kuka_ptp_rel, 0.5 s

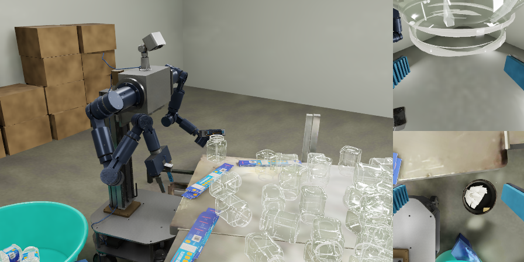R joints 120 -68 59 132 35 -127 -131, 310 -412 143, 29 4 -96, 4 -100 -3, 92. L joints -70 -88 90 -79 53 -80 130, 332 250 169, 44 -81 39, 88 48 -1, 92. Camera 918 -1671 909, -33 88 -34, 94 35 0

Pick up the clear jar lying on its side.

L: PTP_REL {A1 2.41, A2 1.07, A3 -1.19, A4 -7.00, A5 -0.08, A6 1.83, A7 -4.48}
